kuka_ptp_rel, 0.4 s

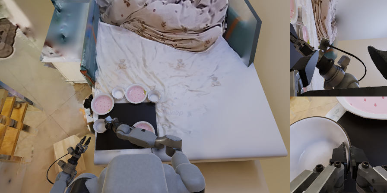R joints -28 89 -49 65 62 -18 22, 462 281 49, 46 57 -69, 63 -75 -20, 8. L joints 105 -46 -29 -79 -111 25 64, 301 357 208, 86 -50 10, -7 8 99, 74. Camera 60 -20 1367, 43 -3 -90, -4 -100 1

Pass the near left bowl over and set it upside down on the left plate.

R: PTP_REL {A1 0.34, A2 -1.37, A3 1.15, A4 3.38, A5 1.73, A6 -1.79, A7 0.74}
R: GRIP(0.0)
